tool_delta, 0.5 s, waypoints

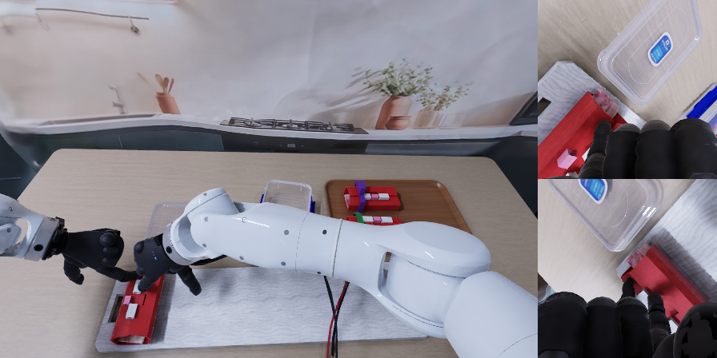R -214 605 300, 14 99 7, 99 -13 -7, 92, tips -43 -95 208, -35 -213 200, -10 -146 111, 0 -145 100, 18 -139 91. L -361 613 329, -14 99 8, 98 13 13, 93, tips -28 86 210, -17 204 208, -2 137 116, 12 137 103, 26 136 94. Camera 698, 0 72 69, 100 0 0

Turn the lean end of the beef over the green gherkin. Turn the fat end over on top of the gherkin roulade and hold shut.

R497477507500500500502t501500500i500500500 L501474486501499500502t500500500i501499500l500500500
